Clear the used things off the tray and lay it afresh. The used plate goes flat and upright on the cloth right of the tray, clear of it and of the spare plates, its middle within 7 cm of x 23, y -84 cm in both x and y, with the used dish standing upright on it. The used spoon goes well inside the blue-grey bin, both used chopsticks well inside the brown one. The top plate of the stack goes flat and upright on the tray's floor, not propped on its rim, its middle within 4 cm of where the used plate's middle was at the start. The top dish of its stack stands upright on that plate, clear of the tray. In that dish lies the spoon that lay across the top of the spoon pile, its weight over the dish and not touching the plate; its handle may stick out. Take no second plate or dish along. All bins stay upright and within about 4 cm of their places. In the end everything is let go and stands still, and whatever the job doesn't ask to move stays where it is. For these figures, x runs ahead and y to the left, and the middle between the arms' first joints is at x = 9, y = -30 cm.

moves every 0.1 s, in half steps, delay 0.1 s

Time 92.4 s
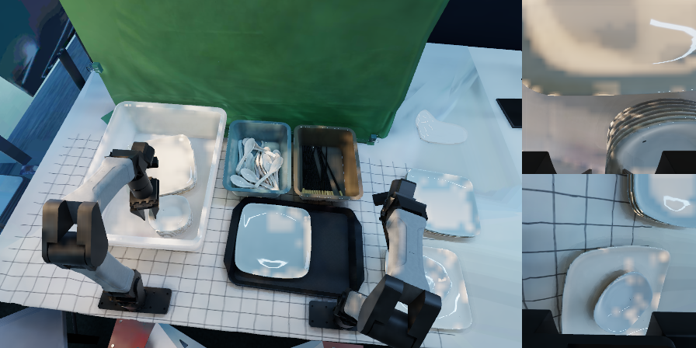C559 R607711308549587498587451499028 L417725341494600498598506516027

L497512510
L496508508500500500490
L494502505
L494500502502500503490
L492500503501500504494
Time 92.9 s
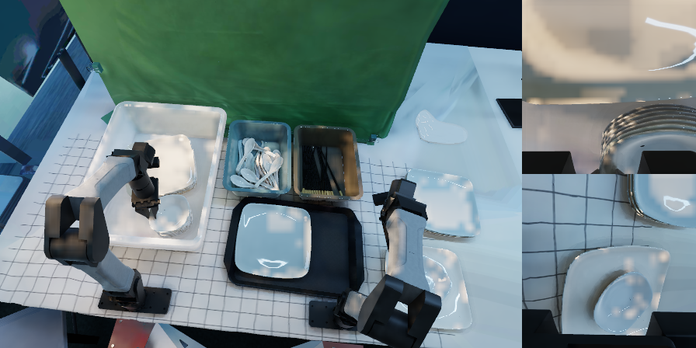C559 R607711308549587498587451499028 L418727342497600497599503517015

L492500503501500504493
L492500503501500504494
L494492502503500500490
L494484502502500496490
L494476502504500492490
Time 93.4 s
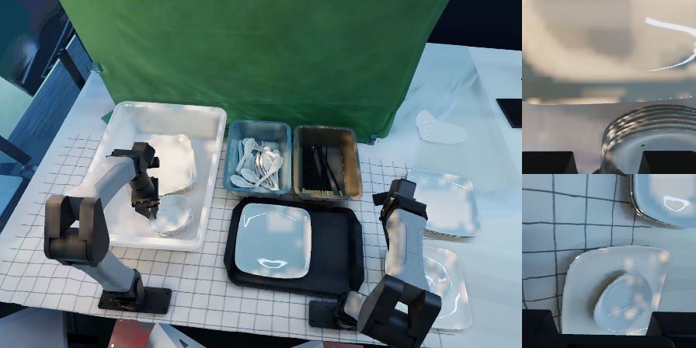C559 R607711308549587498587451499028 L418727342498600497599502517014

L497468502504500489490
L497464502505500483490
L501462502508500478490
L504460502511498469494
L508458501514498459495
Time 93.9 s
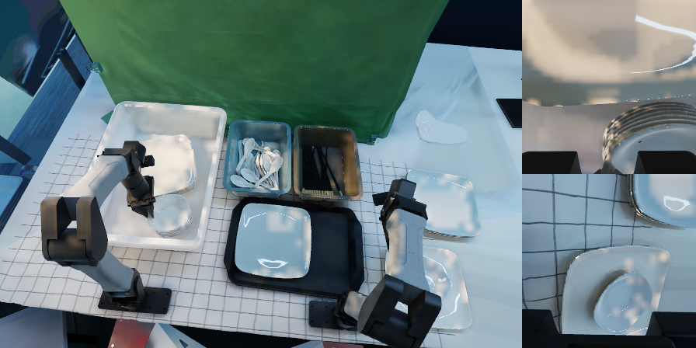C559 R607711308549587498587451499028 L417725343507600498598494518010

L513456500514498453490
L518456501516498449492
L523456500515500448493
L526454500516500446494
L529448498516498449495
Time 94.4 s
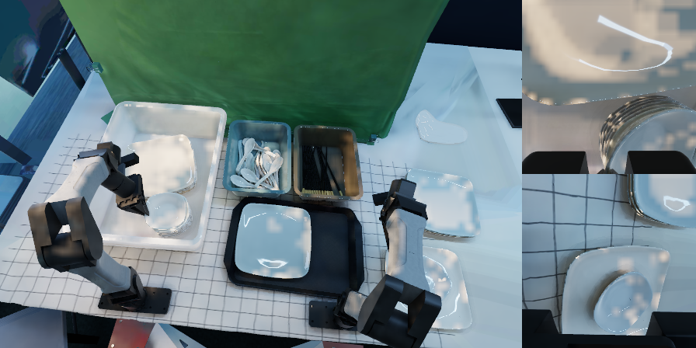C559 R607711308549587498587451499028 L415722343532595504592468522004

L532444498516496452500
L540422496514490459500
L548400496513482462500
L553378496514478466498
L554360498513472465498
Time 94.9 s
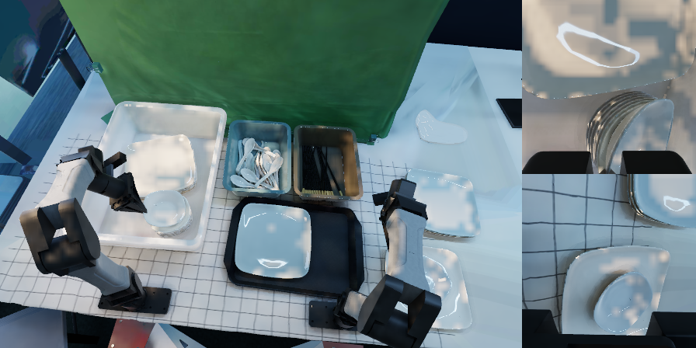C559 R607711308549587498587451499028 L416715344549586515582449525002

L553366496511472466498
L552378492506472465498
L547410486501480469498
L543432487499488473498
L537446489500492477498
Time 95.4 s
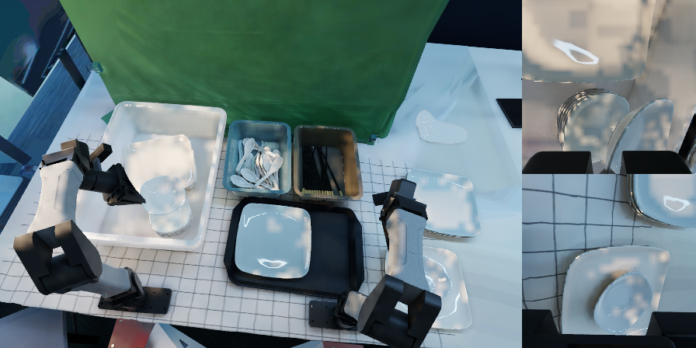C559 R607711308549587498587451499028 L419702344553581526575441531002

L533450490501494482498
L531452491502496483498
L531454491502496483498
L527458492503498485498
L522470496503500488498
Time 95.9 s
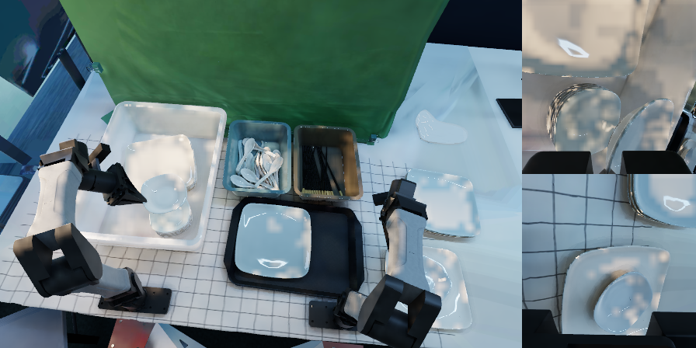C559 R607711308549587498587451499028 L421697343556578527570437533002

L515484496501500492498
L509496498
hold
hold
hold
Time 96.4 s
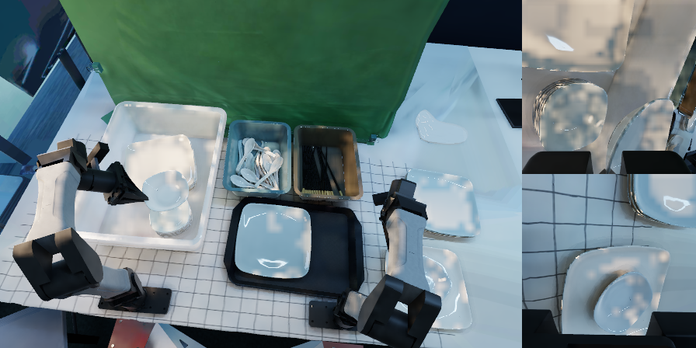C559 R607711308549587498587451499028 L423695343560575528567434534002

L498504501
hold
hold
L497504500
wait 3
L521492501
L541482501500502500498
L567476501
L578474505502502499498
L579476510
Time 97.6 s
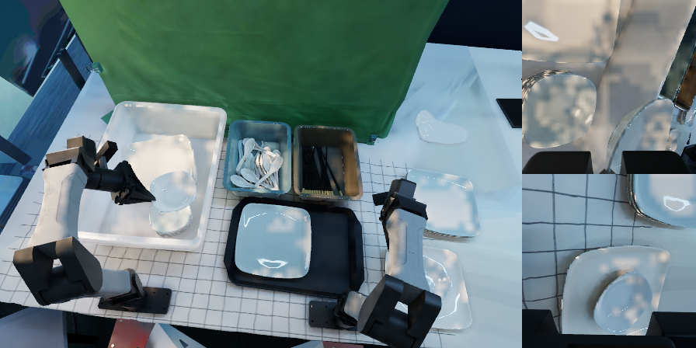C559 R607711308549587498587451499028 L433691341562575525568434531002

L579486510501496502498
L578496512500496503498
L580502511501496504498
L552510515498492504498
L551512516501492504498
